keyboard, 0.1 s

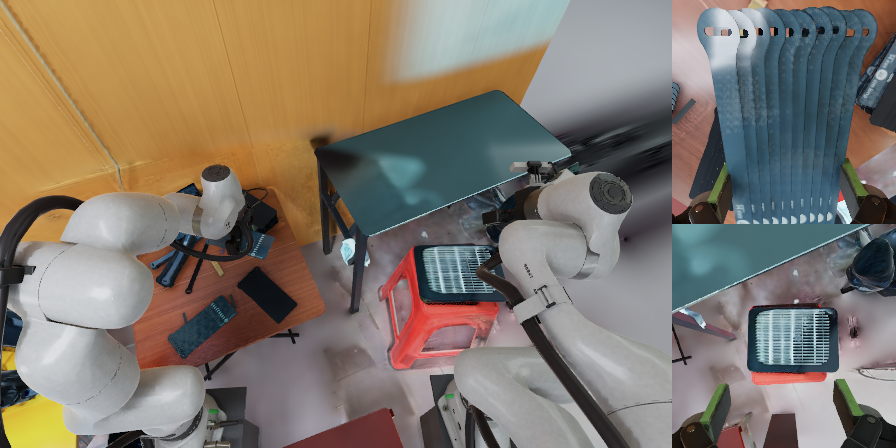R 410 751 523, -4 88 47, 100 2 5, 91. L -296 1009 619, 0 100 2, 26 -2 97, 88. Camera 1140, -1 82 57, 100 1 0

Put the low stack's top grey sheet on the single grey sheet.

L> a6 f1 s14 q4 x12
